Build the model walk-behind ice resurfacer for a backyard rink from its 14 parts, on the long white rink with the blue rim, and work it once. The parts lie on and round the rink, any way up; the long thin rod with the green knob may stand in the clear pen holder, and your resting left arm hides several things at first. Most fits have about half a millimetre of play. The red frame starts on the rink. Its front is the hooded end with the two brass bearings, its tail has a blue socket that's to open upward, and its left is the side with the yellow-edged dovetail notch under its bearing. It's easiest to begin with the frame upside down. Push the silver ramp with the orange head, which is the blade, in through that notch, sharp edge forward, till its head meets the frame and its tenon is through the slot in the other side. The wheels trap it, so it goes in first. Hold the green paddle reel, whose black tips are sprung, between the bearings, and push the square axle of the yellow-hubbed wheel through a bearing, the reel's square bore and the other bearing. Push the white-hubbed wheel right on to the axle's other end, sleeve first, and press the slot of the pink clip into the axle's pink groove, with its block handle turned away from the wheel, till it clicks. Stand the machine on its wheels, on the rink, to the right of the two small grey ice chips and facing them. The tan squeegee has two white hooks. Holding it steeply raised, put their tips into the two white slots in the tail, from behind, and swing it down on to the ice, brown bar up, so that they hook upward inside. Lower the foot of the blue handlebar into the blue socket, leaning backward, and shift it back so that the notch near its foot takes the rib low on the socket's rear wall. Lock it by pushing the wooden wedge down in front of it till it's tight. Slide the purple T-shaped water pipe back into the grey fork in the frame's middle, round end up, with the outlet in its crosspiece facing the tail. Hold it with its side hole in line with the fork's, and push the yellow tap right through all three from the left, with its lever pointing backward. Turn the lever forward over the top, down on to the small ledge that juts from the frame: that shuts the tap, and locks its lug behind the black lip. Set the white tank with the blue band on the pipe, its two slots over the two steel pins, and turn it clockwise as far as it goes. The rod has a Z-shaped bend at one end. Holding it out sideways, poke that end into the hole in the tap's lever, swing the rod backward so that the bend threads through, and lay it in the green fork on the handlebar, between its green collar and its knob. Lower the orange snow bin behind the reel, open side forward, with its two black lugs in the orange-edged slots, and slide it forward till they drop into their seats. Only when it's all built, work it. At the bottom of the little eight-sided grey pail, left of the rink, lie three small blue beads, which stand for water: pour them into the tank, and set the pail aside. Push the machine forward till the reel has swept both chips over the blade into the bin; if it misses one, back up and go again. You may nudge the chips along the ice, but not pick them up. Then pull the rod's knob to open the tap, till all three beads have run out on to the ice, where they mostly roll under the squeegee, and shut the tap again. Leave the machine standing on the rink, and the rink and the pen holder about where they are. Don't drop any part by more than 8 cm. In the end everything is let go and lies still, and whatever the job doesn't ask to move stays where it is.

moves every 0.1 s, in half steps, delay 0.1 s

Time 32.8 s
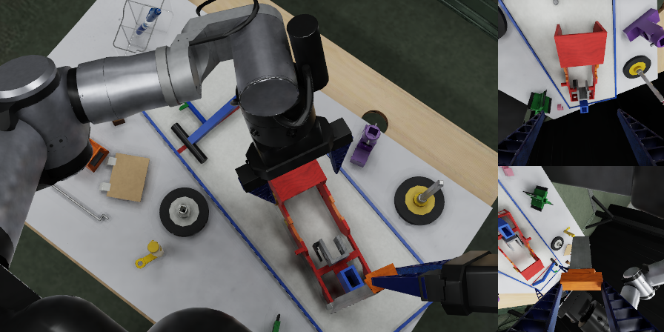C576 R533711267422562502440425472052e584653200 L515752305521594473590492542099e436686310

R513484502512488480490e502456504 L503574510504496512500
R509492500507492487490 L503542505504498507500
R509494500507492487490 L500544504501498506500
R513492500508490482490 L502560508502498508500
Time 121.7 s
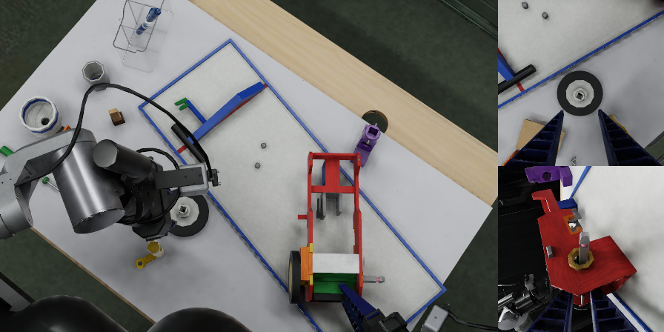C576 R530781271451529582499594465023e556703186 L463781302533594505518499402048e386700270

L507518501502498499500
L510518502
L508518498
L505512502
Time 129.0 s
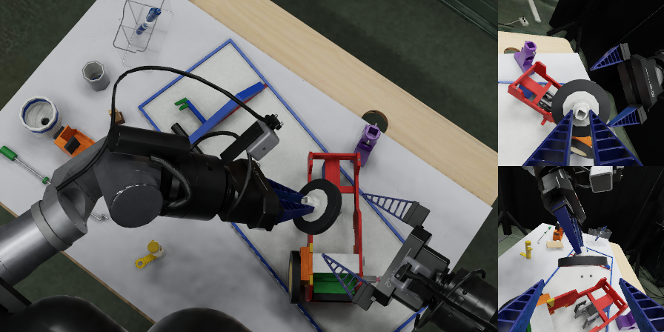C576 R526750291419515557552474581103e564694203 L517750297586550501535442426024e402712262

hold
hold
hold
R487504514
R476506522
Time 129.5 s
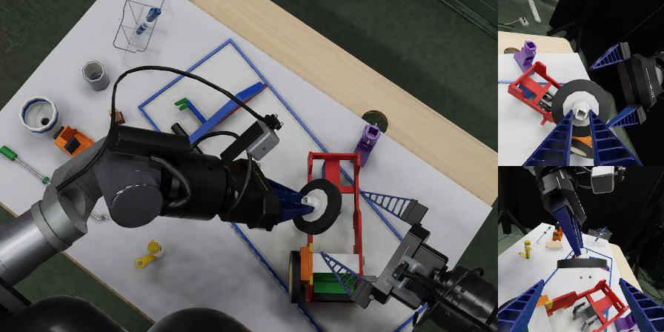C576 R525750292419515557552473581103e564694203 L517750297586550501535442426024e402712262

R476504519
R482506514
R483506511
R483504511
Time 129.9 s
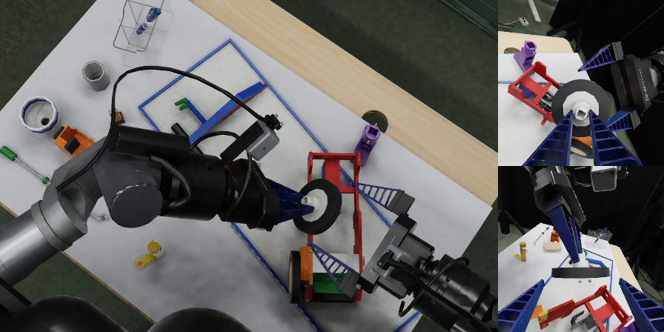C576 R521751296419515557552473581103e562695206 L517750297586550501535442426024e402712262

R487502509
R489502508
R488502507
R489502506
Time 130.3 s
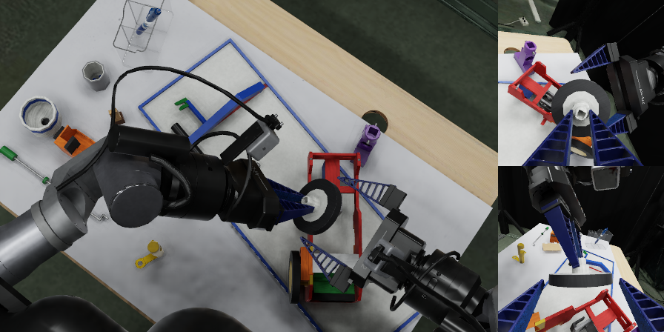C576 R518752298419515557552473581103e560696207 L517750297586550501535442426024e402712262

R491502505
R494502506
R497502504500502500460
R498500501500502500460
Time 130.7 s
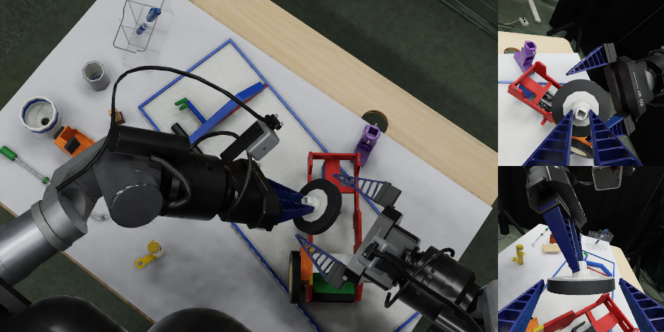C576 R517752299419515557552473581095e560696208 L517750297586550501535442426024e402712262

R499500498501500502460
R500500500501500502460
R500500500500500500460
R500500500500500500460
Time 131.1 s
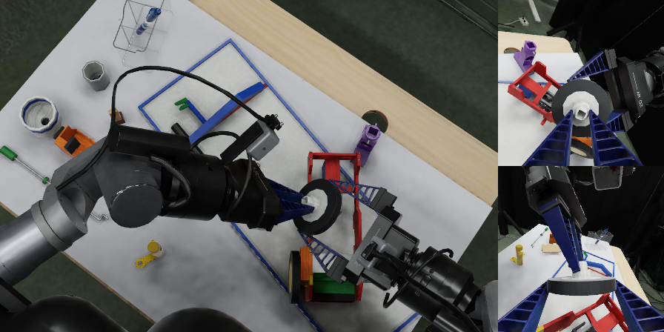C576 R516752299419514557553473581084e559697208 L517750297586550501535442426024e402712262

hold
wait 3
L500500500500500500516
L500500500500500500516
L500500500500500500513
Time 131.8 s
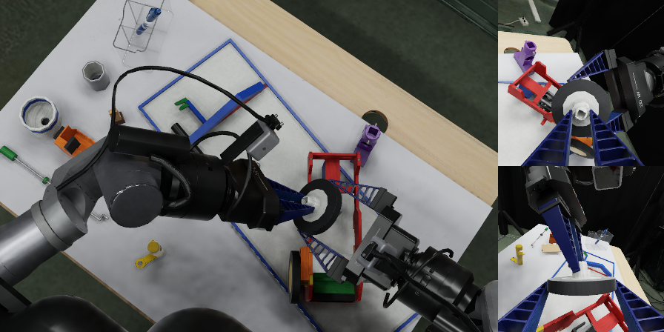C576 R516752299419514557553473581084e559697207 L517750297586550501535442426031e402712262

hold
hold
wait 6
R525490487498496488490 L471492493501504502500
R549480474496492475490 L443484487503508505500
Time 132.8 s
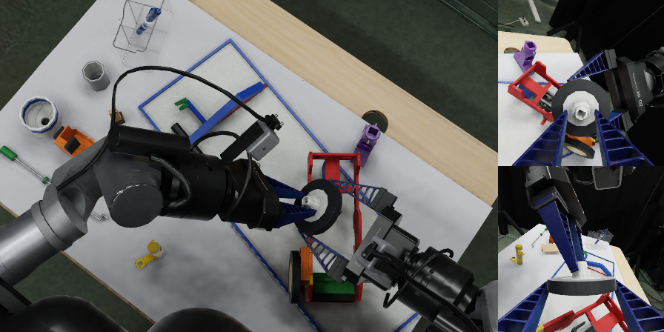C576 R517752298419516557552473581084e561696207 L516749297586550501534442426038e401711262

R545482478499494478490 L450488491503506505500
R537492476499492478490 L478514480506516508540
R553504467497490472490 L490540469509526513540
R544500481499494480490 L497532477506518511540
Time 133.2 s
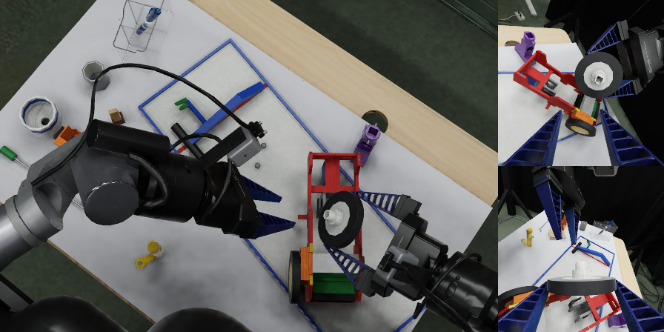C576 R527750293420531552542466584084e570688201 L508750293583555495530447421063e395708264

R537512480499494480490 L498532479505516509530
R549526469497492472490 L498544471507522512518
R548518479498494479490 L498538479506518511506
R538524482499494480490 L499532480507518510500
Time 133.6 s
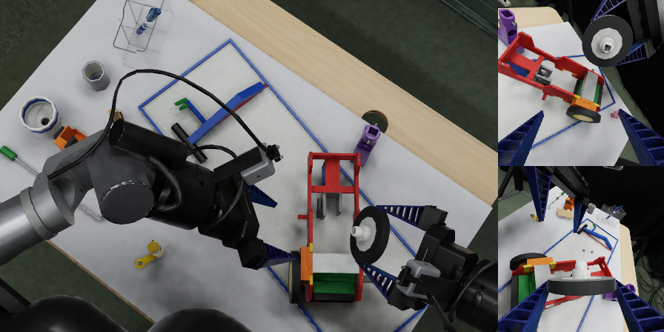C576 R536752288424544547532461587084e574682199 L508757288578561486522452415102e397708269

R545540474498492476490 L497540477508520511500
R549542474498494479490 L498538476506520511500
R545544478497496481490 L497538477507518512500
R544552476498494479490 L497538477508520511500
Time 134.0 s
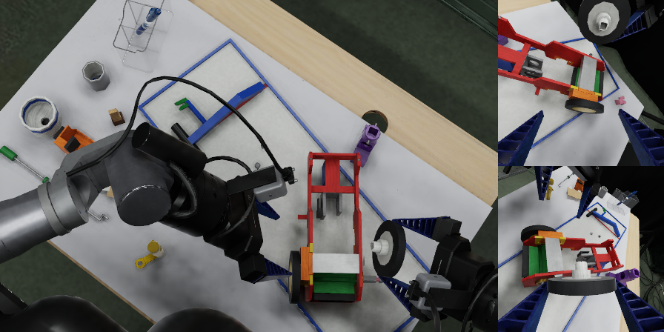C576 R544759283429555543521458588084e575680199 L508764284571568479513458410102e401709272

R541554478498494479490 L499536473506520511500
R542556480497496481490 L498538476507520512500
R536554483498496483490 L499536478507520510500
R532548483497496486490 L499530480505516509500
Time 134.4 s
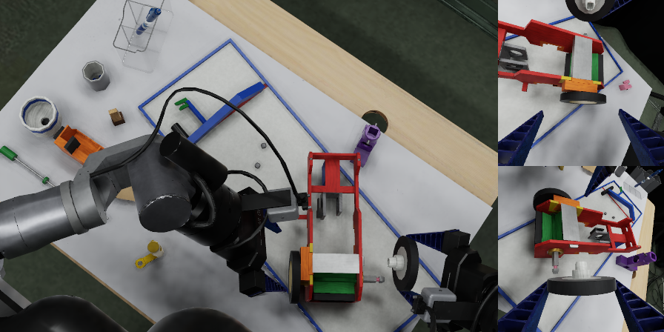C576 R552770279435565539511457590084e574681201 L507772278561574473503464407102e405709276

R525536487499498489490 L499524485504512507500
R512530489499498489490 L501512493502506504500
R502530490498498492490 L499506498
R495526491497498495490
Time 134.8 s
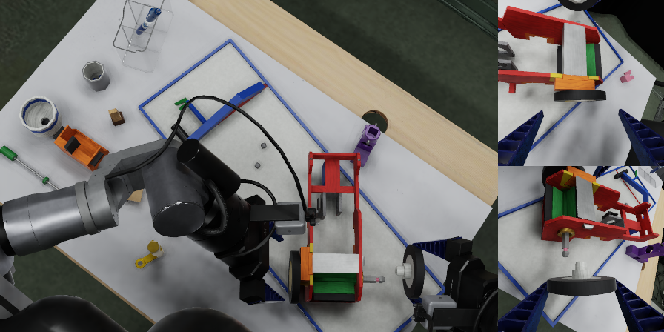C576 R556777277440570537506457590084e573683203 L507775276557577470498466406102e408710277

R500522491
R502518492500500496490
R501518493
R501516493500500496490
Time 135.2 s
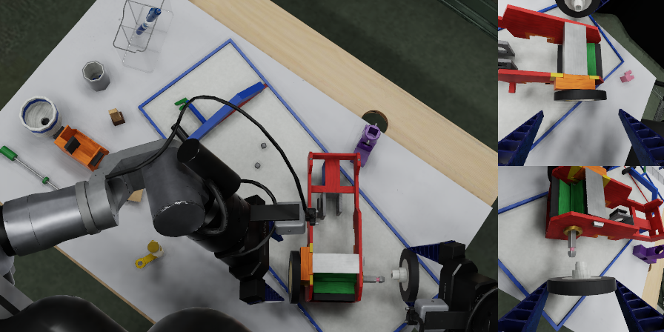C576 R555781275441572536504457590084e572685203 L507776276557577470498465406102e408710277

R501516493
R501516493498500496490
R502512495
R501506497
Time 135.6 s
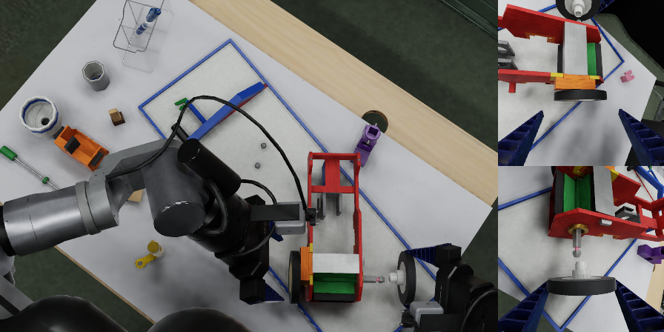C576 R555783275442573536503457590084e571685203 L507776276556577470498465406102e408710277

R504504498
R504504498
R504502498
hold
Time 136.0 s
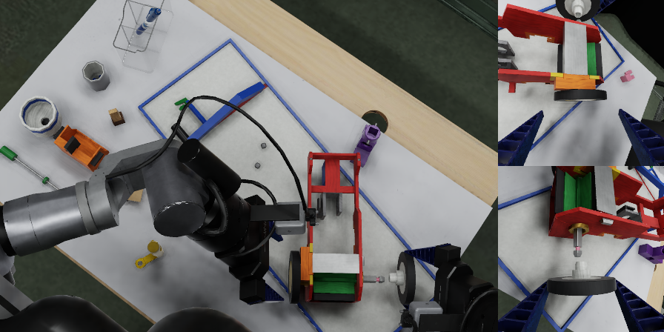C576 R555784275443574536503458591084e571686203 L507776276556577470498465406102e408710277

hold
R501502497
R501502497
R504502498
R505504497
R504504498
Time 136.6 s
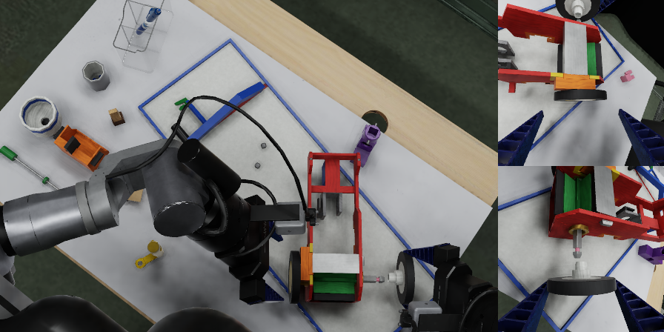C576 R555784275443574536502458591084e571685203 L507776276556577470498465406102e409710277

hold
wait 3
L509512495502500504500
L516522492505502504500
L517518489
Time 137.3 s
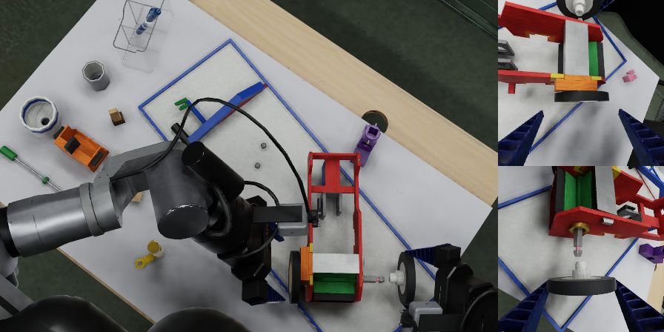C576 R555784275443574536502458591084e571686203 L508777276555578471498467406102e410710277

L512516493
L512516496
L510514497
L508510498
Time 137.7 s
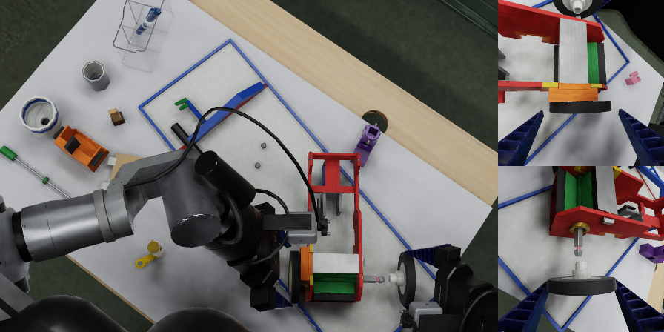C576 R555784275443574536502458591084e571686203 L511781274555579471498467406102e413711276

L507510496
L507510496
L504506498
L504504500
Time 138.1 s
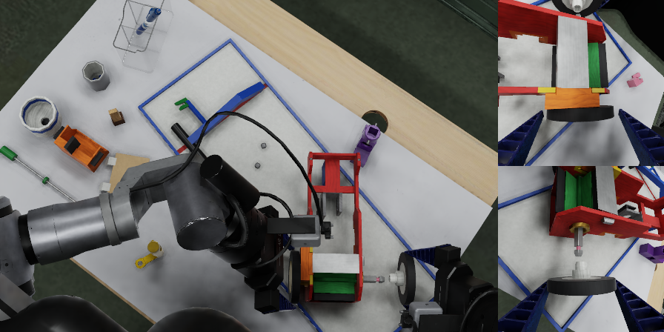C576 R555784275443574536502458591084e571686203 L512783273554579471498467406102e415712276

L504504500
L504502498500500500460
L502500499500500500460
L500500500500500500460
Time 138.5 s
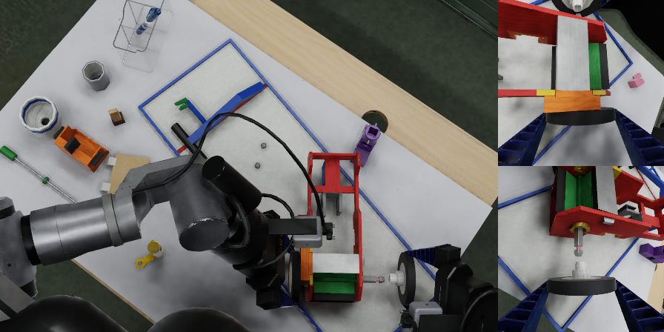C576 R555784275443574536502458591084e571686203 L512784273554579471498467405086e415712275

L500500500500500500460
L500500500500500500460
L500500500500500500460
L500500500498498496490
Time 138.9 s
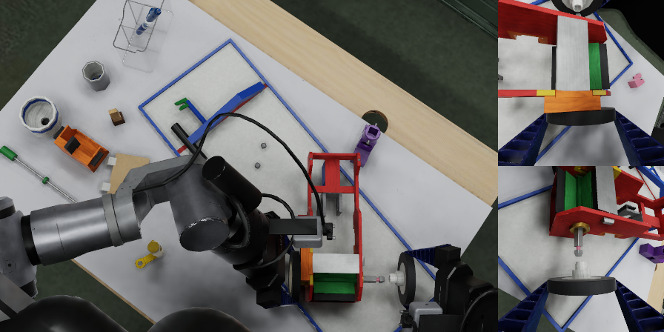C576 R555784275443574536502458591084e571686203 L512784273554579471498467405084e415712275

L500500500494498494490
hold
L500500504
hold
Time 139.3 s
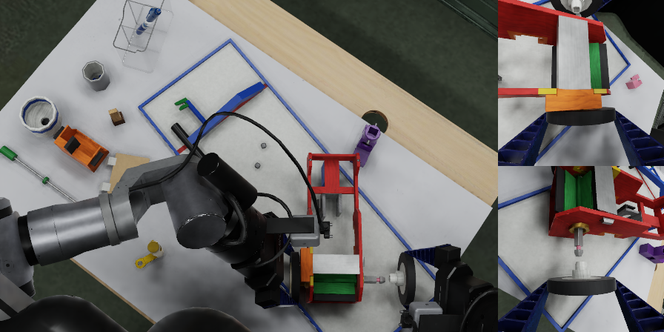C576 R555784275443574536502458591084e571686203 L513784273556577470497465406084e415712275

hold
R496500497
R491502496501500502490
R486500494
R484498500
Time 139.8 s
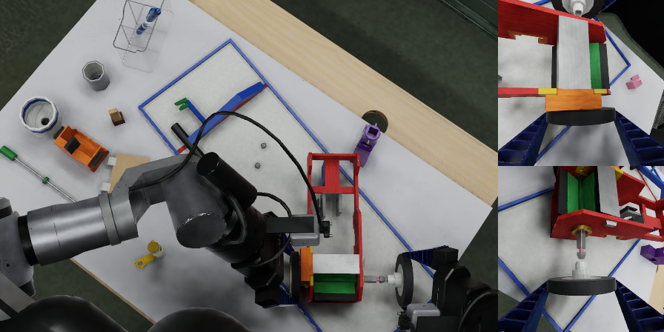C576 R554784274443574536503458591084e571686202 L513784273557577470497465406084e415712275

R480498501
R481500499
R481500499
R481500499
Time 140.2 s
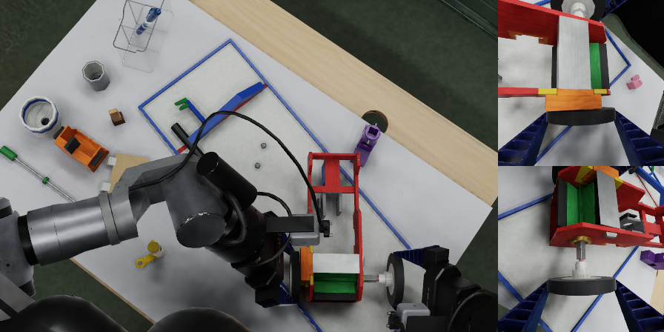C576 R550784274443573536503457590084e572685200 L513784273557577470498465406084e415712275

R481498499
R477498499
R470498498
R465498498
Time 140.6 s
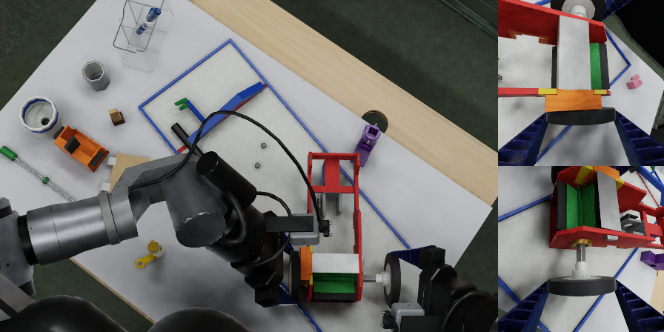C576 R549784274444574537503457590084e573685199 L512784273557577470498465406084e415712275

R467498497500496504490
R500500500500500500490
hold
hold
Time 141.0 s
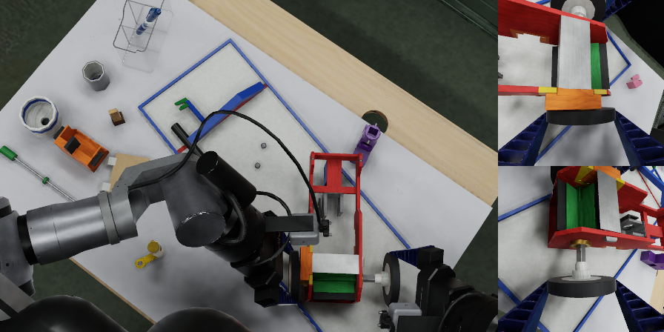C576 R549784274445575538504457590084e573684199 L512784273556577470498465406084e415712275

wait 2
R500498500
R496498500
R491498500
R482498500
R476498502
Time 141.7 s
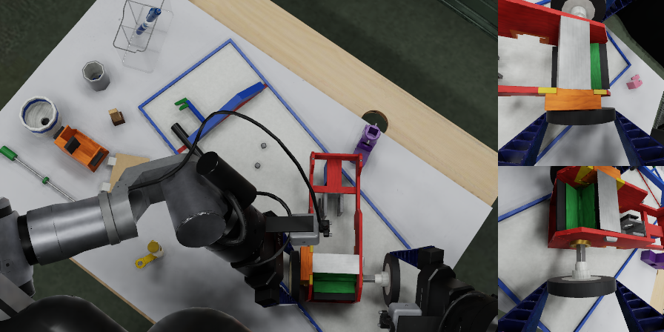C576 R549785274446575538504457590084e573684199 L512784273557577470498465406084e415712275

R469498501
R462498502
R466496500500494504490
R478496501
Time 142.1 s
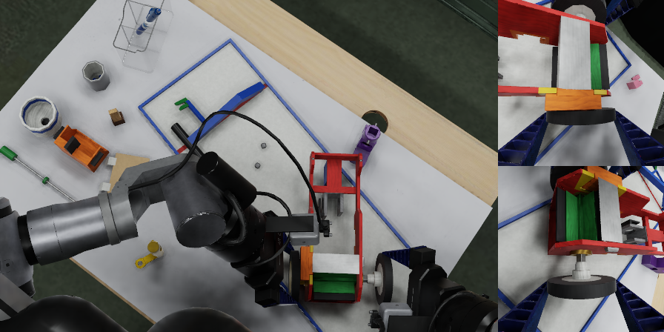C576 R546785274446575538504457590084e573684198 L513784273557577470498465406084e415712275

R478496501
R473496501
R470496500
R469496501
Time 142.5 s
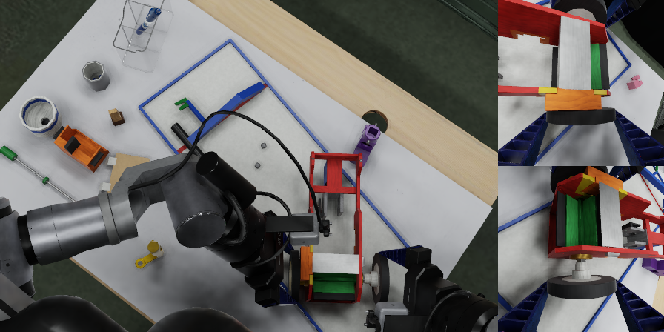C576 R544785274446575537503458590084e574683198 L513784273557577470498465406084e415712275

R473496501
R475496500
R477498499
R477498499
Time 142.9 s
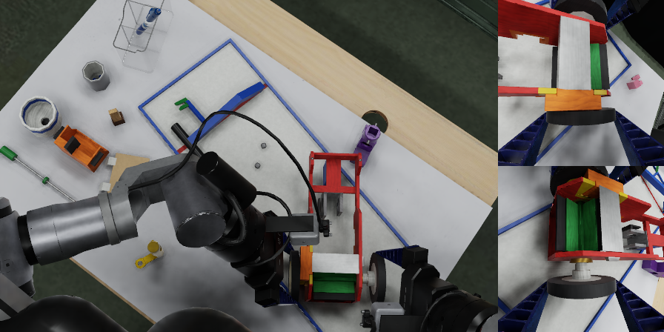C576 R543785275447576538503457590084e574683198 L512784273557577470498465406084e415712275

R477498499
R477498499
R477498499
R477498499
R477498499
R480496501
R483496502501498502490
R478496501
R473496501
R469496501
